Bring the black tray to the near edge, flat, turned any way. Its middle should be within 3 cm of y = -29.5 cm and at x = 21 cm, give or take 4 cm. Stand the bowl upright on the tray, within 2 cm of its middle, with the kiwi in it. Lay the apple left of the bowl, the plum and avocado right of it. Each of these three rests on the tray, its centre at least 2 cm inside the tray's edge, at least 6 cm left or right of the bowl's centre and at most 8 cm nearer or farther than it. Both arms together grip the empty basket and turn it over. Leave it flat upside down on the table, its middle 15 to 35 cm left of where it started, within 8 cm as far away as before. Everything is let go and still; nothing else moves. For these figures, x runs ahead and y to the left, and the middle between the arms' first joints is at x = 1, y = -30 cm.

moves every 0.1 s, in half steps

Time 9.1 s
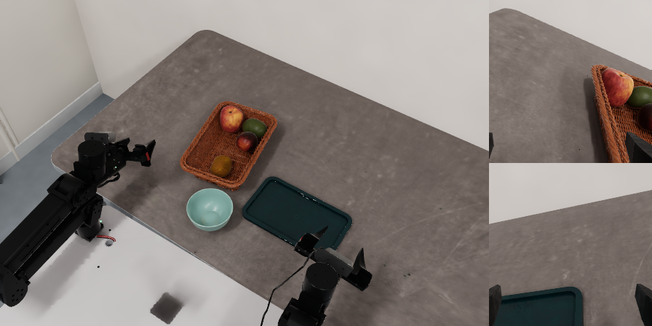C551 R560746397547517587582527450088 L437755478549528583586466461088

R494506506488490496500 L512504490489508509495
R489510512475480490500 L526508481477516517495
R482508516468474487492 L532506475473520522493
R480508517467472485492 L532508472473520524495
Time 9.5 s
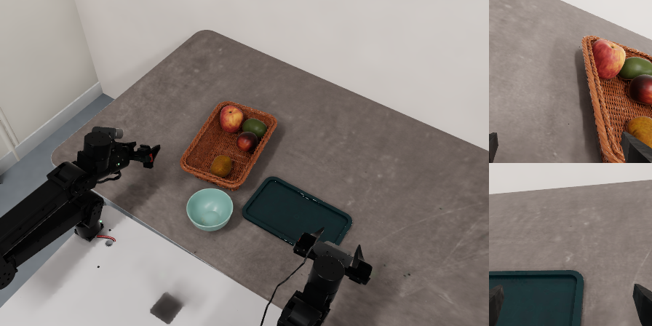C551 R558748399538529588589516456083 L442757474553544572585468457081

R482510516467472485491 L534512471471520525492
R482512516467472485495 L531512473471520525494
R482510516467472485493 L529512475473518524492
R482512516467472485495 L532510472472520523495
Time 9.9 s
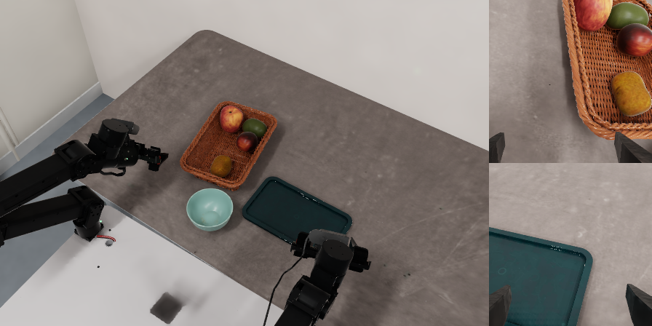C551 R555751402526546585596500470074 L448759468553565555583473451071

R484512515467472485493 L533510470470522524493
R483512513467474485495 L533510470470522524495
R483510513467474485493 L533512470470522524492
R485512514465474486495 L530512469470522524494
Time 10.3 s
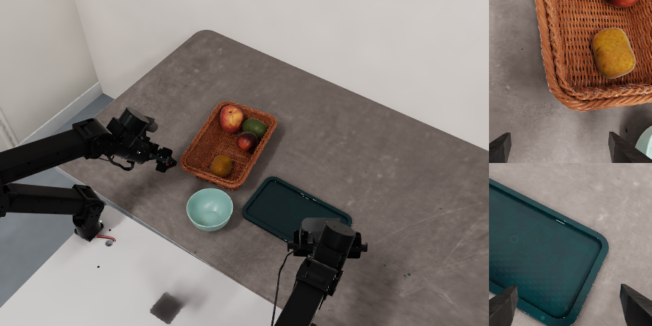C551 R552753404517560578598489487067 L453761463548580536581475446064

R487514513465474486494 L530510469470522524492
R486514511467474485495 L530510469470522524495
R486514511467474485493 L531510466468522525493
R486512511465474486495 L528510466468524525495
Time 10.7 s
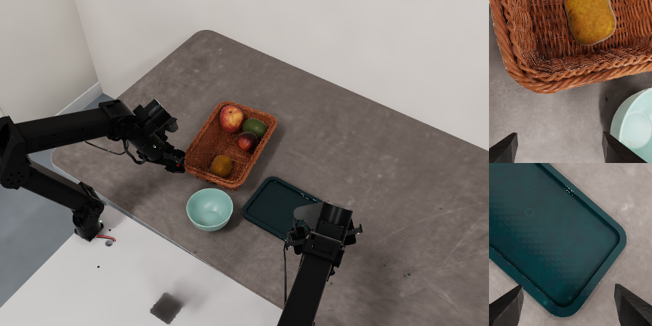C551 R549756407510577564597479510058 L460762457537593509576476440054

R488512510465476486493 L528510466468524525492
R488514510465476486495 L528510466469524527494
R488514510465474486493 L528510466468522525492
R488512508468476487495 L523510466470522524495
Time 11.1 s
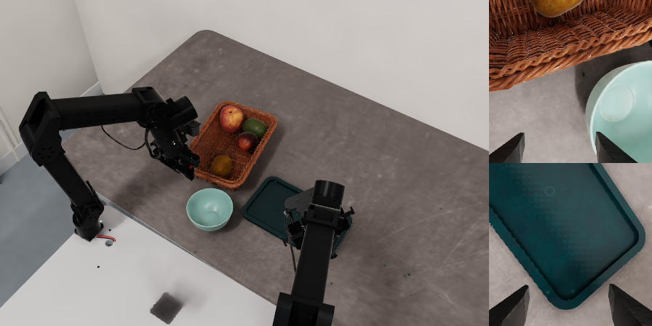C551 R547758409508587548593476528052 L466764452523597490572476434046

R492508503479484492500 L511506476479514516500
R490510504477484493495 L500502486489508509500
R488510508470480490495 L495500492496504505500
R486512509469476489493 L496502493
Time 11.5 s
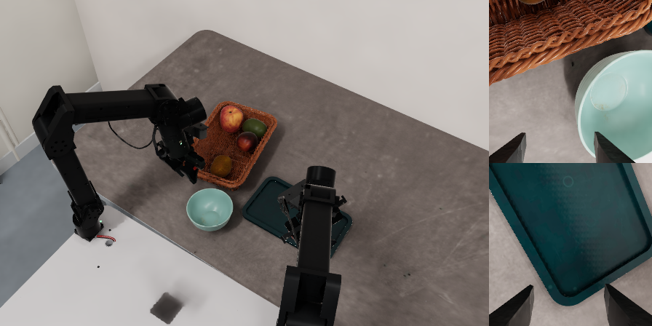C551 R545760411509594533586476545045 L467764449516597481569475432044

R489512505472480489495 L495504496
R492510503476484492500 L496502498
R492508503477484493495 L496502498
R490508504476484492495
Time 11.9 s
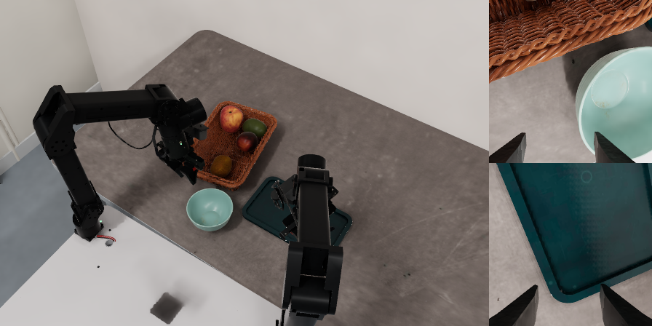C551 R544761413511597521580479557040 L467764449516597480569475432044

R490510504474482493500
R494508499482490495500
R497504495492496498500
R498500494
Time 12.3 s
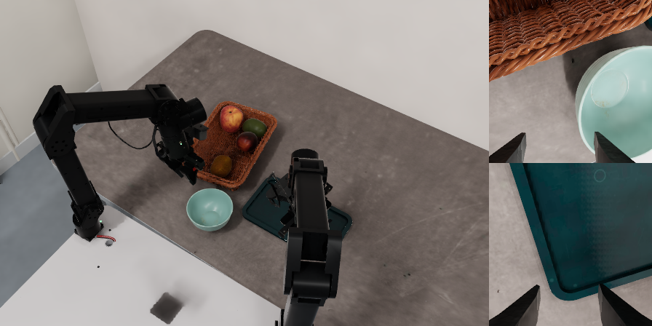C551 R543762414514598512574482564037 L467764448515597480569475432044

hold
hold
hold
hold
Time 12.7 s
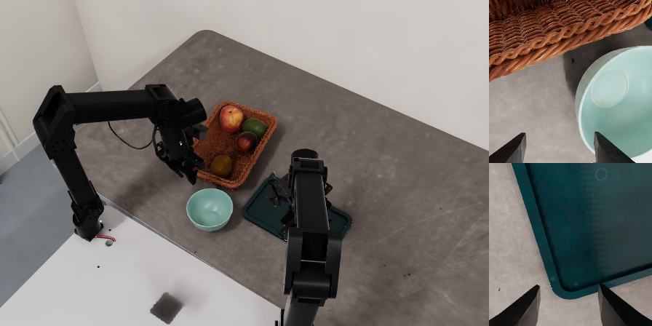C551 R543762413513598512574482564037 L467764448515597480569475432044

hold
hold
R479522511498490501500
R459542521498480501500
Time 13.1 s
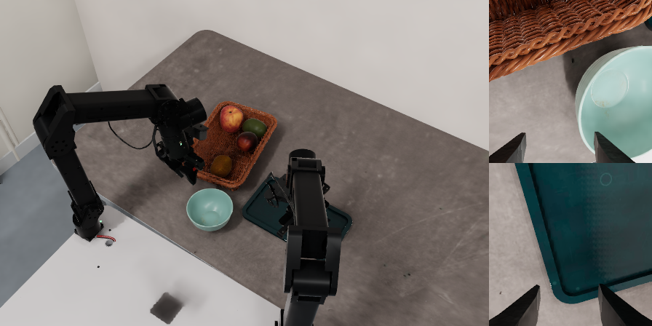C551 R540764414513599511572483568037 L467764448515597480569475432044

R466536517500484500500
R469538518503484501495
R462548522503480501495
R456556523500478500500
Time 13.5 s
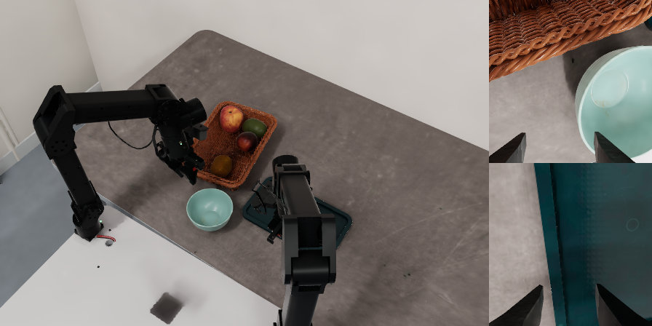C551 R533773418512599512563483576033 L467764448515597480569475432044

R467558519501484502500 L511518484
R478562514501490502500 L520534468
R488552508 L523550469
R493538504 L520556480
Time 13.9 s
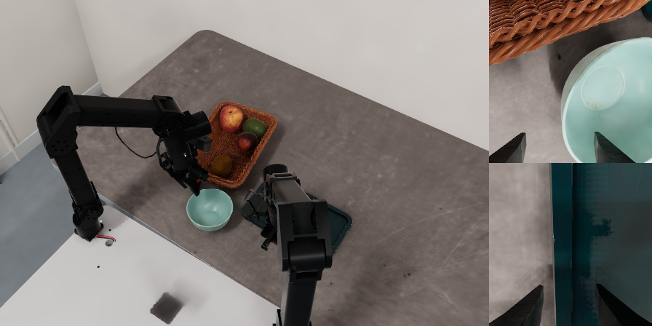C551 R530783420511599513558483580033 L470771443514597478568474431044

R497520502 L515552490
R497512499 L513546494
R497508499501500502490 L509530499
R496508498501500502490 L506516501
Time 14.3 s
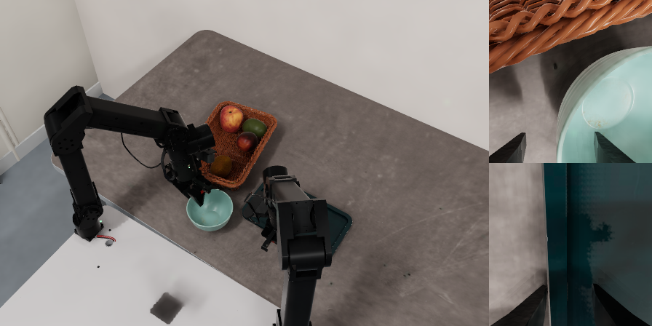C551 R530784421512598515558481579028 L471779441515597479568474432044

R494508494498500504486 L502506503502498499460
R496508493497498502488 L499504503503498501460
R496508493497498502485 L499502503501498502470
R496510490497500502489 L499502503501498502489
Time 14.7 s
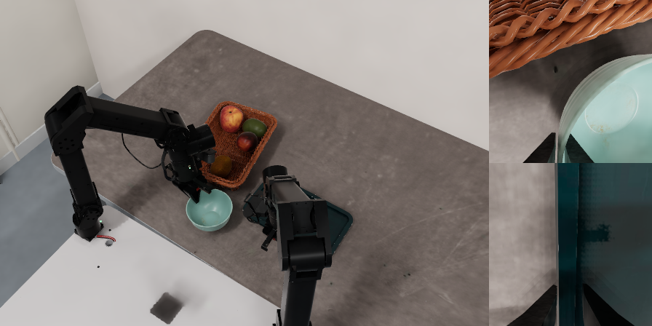C551 R530784421511598515558481580014 L472779441515597479569474432004

R497510492497500502484
R497508492497500502487
R499502491497500502488 L499484503
R501496490497500502488 L495470503
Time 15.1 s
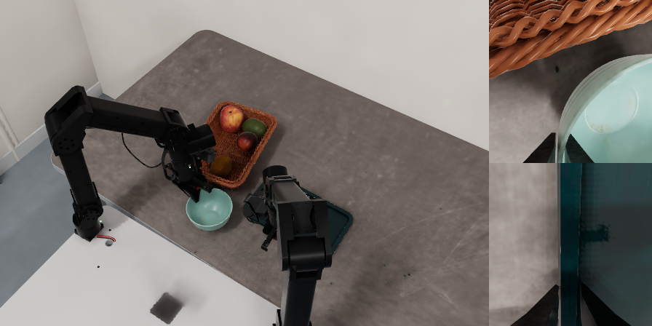C551 R530784421511598516558481580013 L472779442515597479569475432004

R501496490 L497476502
R501492490 L494480502
R502490492 L494478502
R501490494 L497474502
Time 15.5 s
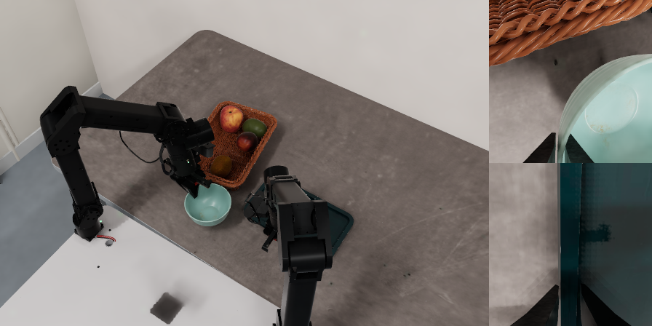C551 R530783420510598514558483580013 L471773442515597480569475432004

R502488496 L498478501
R503488498 L496482500
R503488501 L496484500
R504486502 L497484499
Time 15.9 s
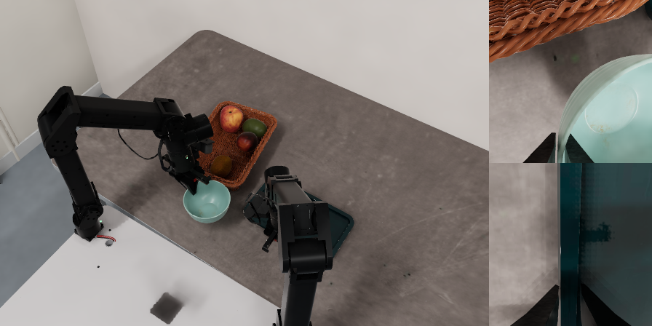C551 R530783419510599513558484580013 L470770442515597480569475432004

R504486502 L498482501
R504488502 L498486501
R503488505 L500494500
R503488508
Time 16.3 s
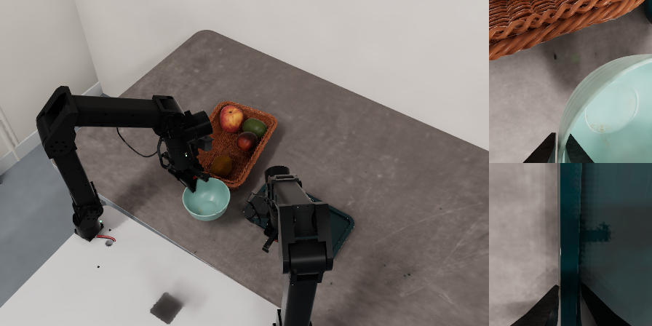C551 R530782418510599512558485580013 L470768443515597480570475432004

R503490508
R503490508
R503492508
R503494505
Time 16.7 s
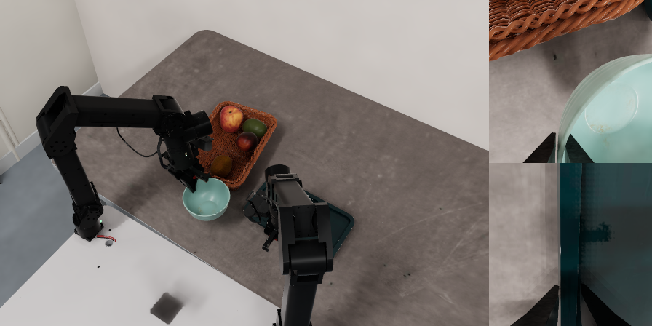C551 R530781419509599513558484580013 L470768443515597480569475432004

R502496503
hold
hold
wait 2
R490500485 L484498505
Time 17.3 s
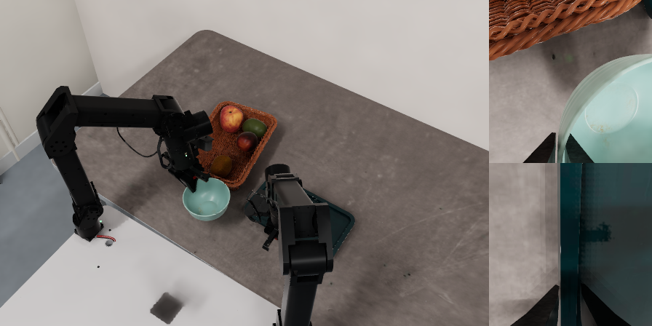C551 R530781419510599514558483580013 L470768443515597479569475432004

R479500471 L470498512
R464502459 L456498516
R458504456 L450500518
R454504458 L447500517
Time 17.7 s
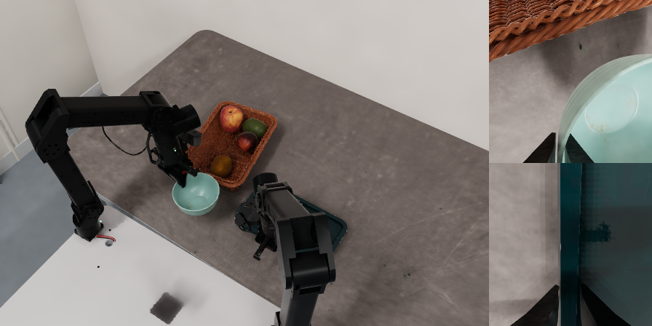C551 R524781412510599514557483581013 L462767447516597480569475433004

R453502459 L447500517
R452502462 L449500516
R451502465 L449500516
R450502470 L450498515
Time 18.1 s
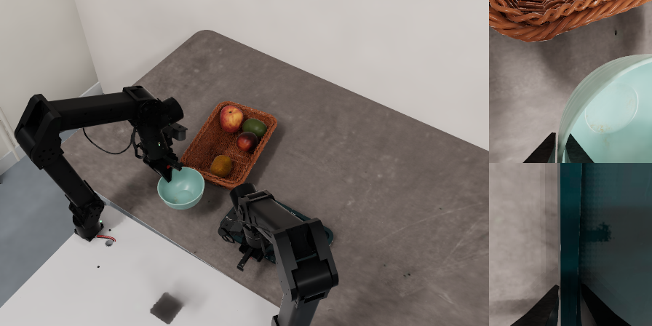C551 R514780405510599514556483581013 L452767451516597480570475433004

R448502474 L450498515
R447502479 L457500511
R445502485 L462500507
R445502495 L479500501
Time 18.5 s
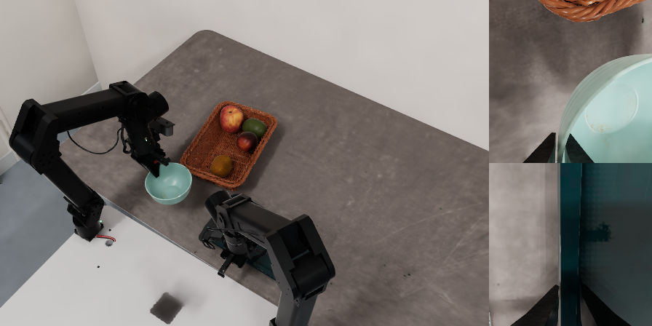C551 R504780402509599514556483581013 L445767454516597480569475433004

R444502498 L493500497
R445502507 L500502496
R445502511 L500502496
R448506519 L500502496
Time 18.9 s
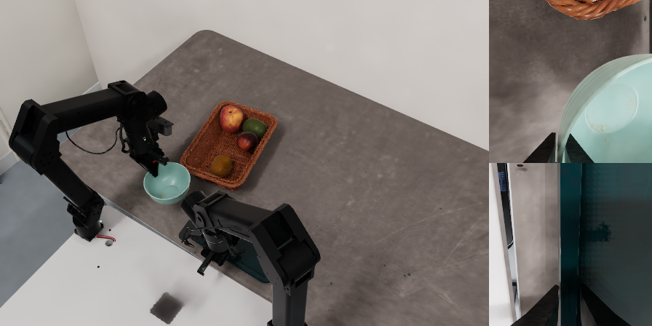C551 R492781403509599514557483581013 L444767454516597480569475432004

R450510522 L500502496
R459512526
R465512527
R482512516
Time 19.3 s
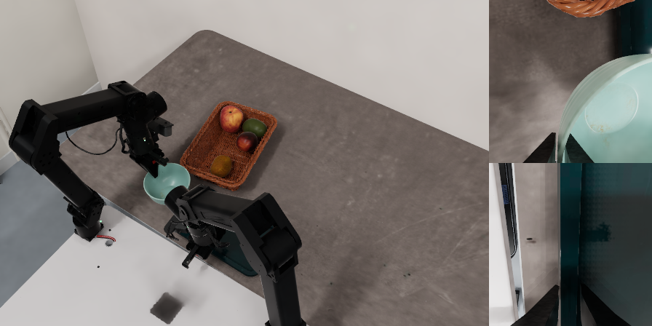C551 R483783409510599514557483580013 L444767454516597480569475432004

R495512503
R503506498501500497514
R501504497499500498511
R501504497499500498508
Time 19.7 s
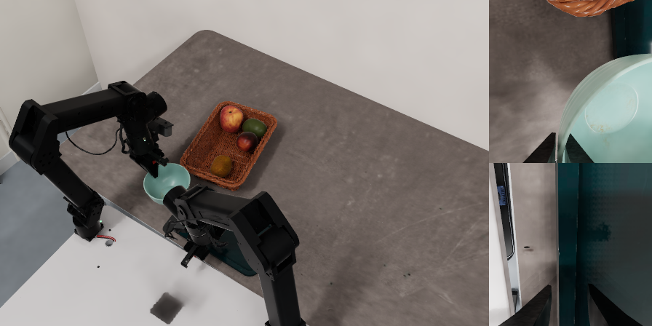C551 R482783409510598514557482580023 L444767454516597479569474432004

R501504494
R505474492
R511444491499504498500
R508452495
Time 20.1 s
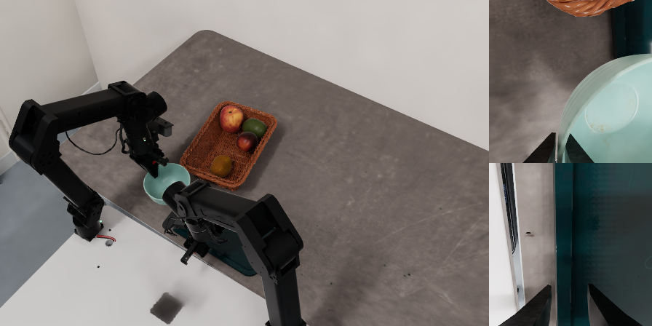C551 R483777409510598515558482579023 L444767454516597479569474432004

R524460485499510498500
R542458473496518498500
R548450472497522499500
R537468476497516499500
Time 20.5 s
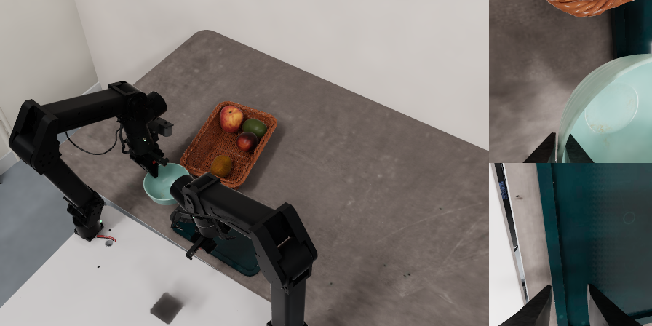C551 R489768406511598514565482574023 L444767454516597479569474432004

R531476478497514499500
R528476480499512498500
R527476483499512498500
R524482485499510498500
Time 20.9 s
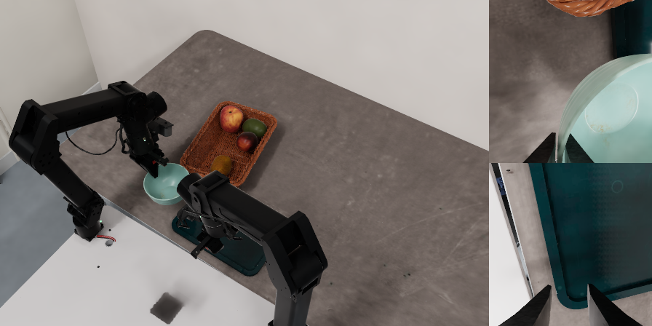C551 R493763403512598513570482569023 L444767454516597479569474432004

R520484487499508498500
R517488489497508499500
R516490492497506499500
R512490492499506498500
